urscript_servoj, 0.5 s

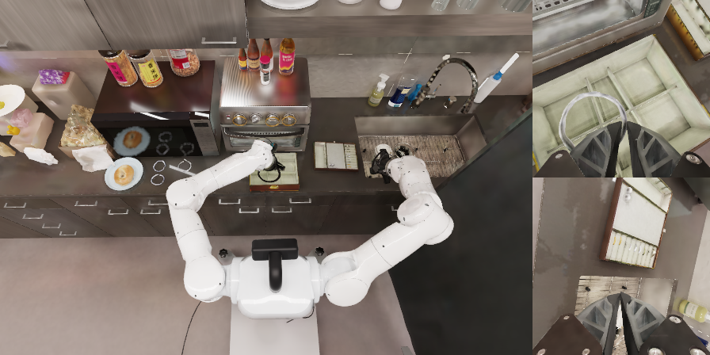R joints 57 -46 -104 -83 37 -24 13, 519 -464 133, 58 12 -81, 79 17 59, 0. L joints 0 -66 3 -82 -137 49 49, 532 -12 107, 33 -24 -91, -48 -88 6, 5. Camera -128 20 1253, 47 0 -88, -1 -100 -1
servoj([0.9972, -0.7958, -1.8068, -1.4438, 0.6544, -0.4179, 0.2350]) # right
rq_move(255) # right
servoj([-0.0073, -1.1447, 0.0600, -1.4394, -2.3928, 0.8516, 0.8507]) # left
rq_move(238) # left

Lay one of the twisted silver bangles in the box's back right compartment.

servoj([0.0513, -1.5046, 0.1565, -0.9898, -2.1493, 0.8865, 0.5071]) # left
rq_move(255) # left
